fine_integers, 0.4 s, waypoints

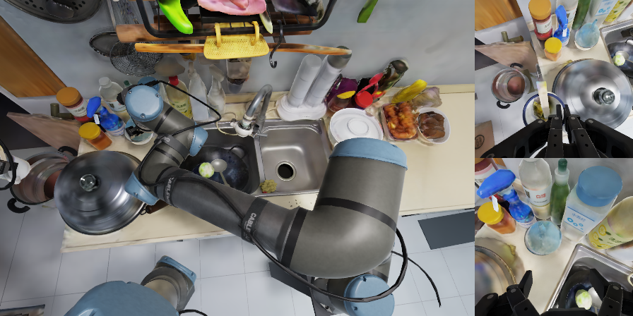R 610 254 188, 39 20 -90, 46 -89 0, 88. L 452 560 317, 26 -9 -96, -31 -95 0, 7. Camera 183 69 863, 37 -13 -92, -15 -99 8
61033,25441,18765,-28820,-6958,-6709,8760,45193,55984,31666,30274,-4892,4293,658

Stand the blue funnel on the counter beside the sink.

66463,32947,20167,-28791,-6424,-7170,8760,45193,55978,31663,30278,-4888,4296,7
